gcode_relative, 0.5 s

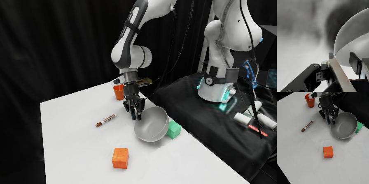R 459 -73 65, 14 58 -80, -35 79 50, 31. Camera 705 357 554, -43 -71 -56, -85 53 -2

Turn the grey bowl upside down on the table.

G91 G1 X-0.5 Y4.1 Z-8.8 A0.0 B0.0 C0.0 S30.5
